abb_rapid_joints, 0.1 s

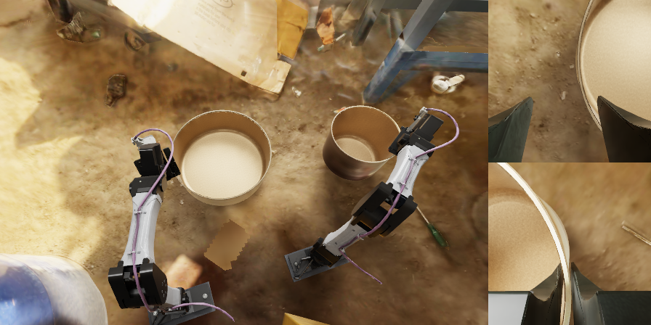R joints -57 107 95 -40 0 -3, 260 -656 247, 35 -52 -78, -81 -58 3, 7. L joints -11 98 84 -35 -11 -15, 439 197 250, 67 6 -74, 12 -99 3, 69. Camera 15 24 1114, 39 -12 -91, -30 -95 0
T_ROB_R: MoveAbsJ [-56.6,106.6,95.0,-39.6,0.0,-2.8], vmax, fine, tool0;
T_ROB_R: g_MoveTo 7.4;
T_ROB_L: MoveAbsJ [-11.3,98.2,84.4,-35.2,-11.1,-14.9], vmax, fine, tool0;
T_ROB_L: g_MoveTo 68.5;

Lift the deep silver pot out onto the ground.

T_ROB_R: MoveAbsJ [-59.1,106.7,92.5,-33.9,-4.7,-2.0], vmax, fine, tool0;
T_ROB_R: g_MoveTo 0.0;
T_ROB_L: MoveAbsJ [-13.4,103.6,82.8,-29.0,-13.9,-18.1], vmax, fine, tool0;
T_ROB_L: g_MoveTo 67.9;
